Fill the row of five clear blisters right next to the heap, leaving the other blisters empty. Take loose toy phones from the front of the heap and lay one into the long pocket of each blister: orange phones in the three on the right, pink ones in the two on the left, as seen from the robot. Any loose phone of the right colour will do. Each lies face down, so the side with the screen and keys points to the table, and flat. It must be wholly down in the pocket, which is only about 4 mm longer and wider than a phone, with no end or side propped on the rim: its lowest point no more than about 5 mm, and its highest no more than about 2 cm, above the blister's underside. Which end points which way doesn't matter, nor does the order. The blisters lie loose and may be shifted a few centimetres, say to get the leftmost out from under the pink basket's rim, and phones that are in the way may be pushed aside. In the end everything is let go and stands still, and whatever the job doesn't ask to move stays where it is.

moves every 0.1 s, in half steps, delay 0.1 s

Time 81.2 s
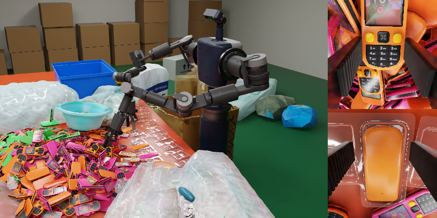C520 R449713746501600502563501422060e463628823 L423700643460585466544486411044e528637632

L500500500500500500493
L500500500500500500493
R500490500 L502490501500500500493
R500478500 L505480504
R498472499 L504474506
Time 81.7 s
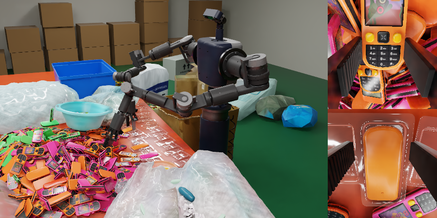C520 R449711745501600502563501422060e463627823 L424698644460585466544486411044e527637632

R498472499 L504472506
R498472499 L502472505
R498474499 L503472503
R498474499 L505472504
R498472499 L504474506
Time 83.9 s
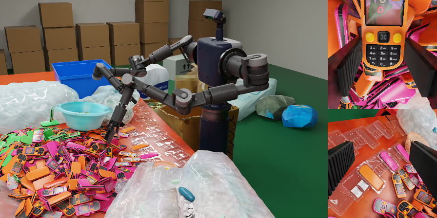C520 R456644706567532433451451428060e464634807 L425689646459585467544486411044e526634630

R421348506458526422500e514524467
R423382526462520434500e513522475
R436420531470514451500e510516482
R460458522482508473500e506508489
R485484507493502491500e502502494
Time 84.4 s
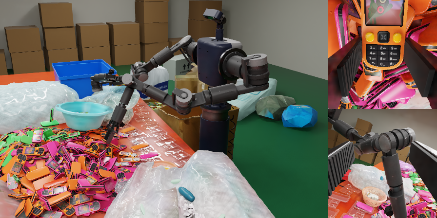C520 R439616711557476421419468451060e467638801 L425689646459585467544486411044e526634630

hold
hold
hold
hold
L507506517508498501490e503508499
L522516565530494500490e511522500
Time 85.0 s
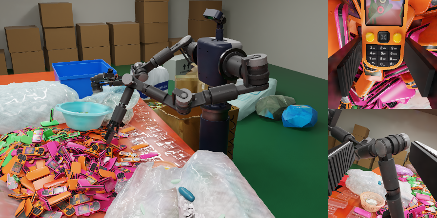C520 R439616711557475422419469451060e467638800 L425689647459585468544488411044e527636630

L542522621556490498490e521540501
L561508664578484496490e533556503
L572478676592478492490e541566504
L573438661601472489490e549572505
L567400623602468487490e556574503
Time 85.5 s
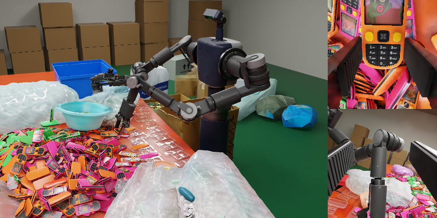C520 R439616711557475422419469451060e467638800 L441684687464589527560545434043e534647630

L557378573598466486490e558570503
L548374527588468486490e557562501
L539388491572472487490e551552501
L528414474552478491490e540538501
L515452476532486494490e525522500
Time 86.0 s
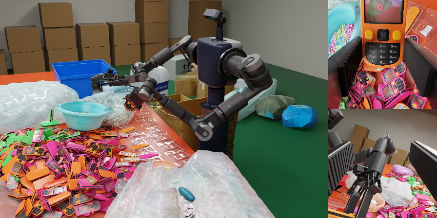C520 R439616711557475422419469451060e467638800 L453654696459556572577563495043e546660631

L506484489511496498490e511510500
L501498496
hold
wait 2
L487466519523492495490e507506522
L456388546572472483490e516510569
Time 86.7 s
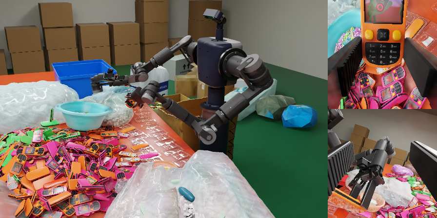C520 R439616711557475422419469451060e467638800 L452649694456549575579561506043e549663634

L438342544605462471490e525510604
L453376519590472474490e524506589
L481450506541490487490e513502543
L499492504508500496490
hold
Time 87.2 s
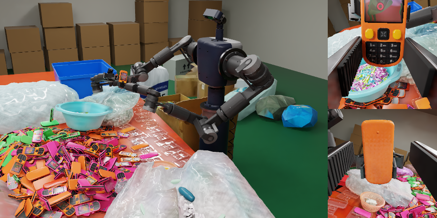C520 R439616711557475422419469451060e467638800 L443626701445511583581531549043e552664648

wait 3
L485506514e497498501
L461520539500498500490e493494502
L457522544e493494502
L481514529e496496501
L497504509
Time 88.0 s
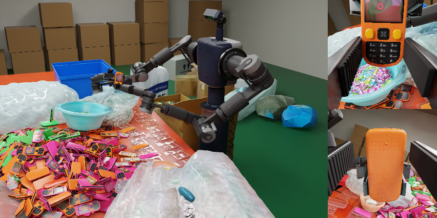C520 R439616711557475422419469451060e467638800 L436629706444511582581530551043e551663647

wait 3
R501502498
R499502497
R498500495
R498500495
R499500496
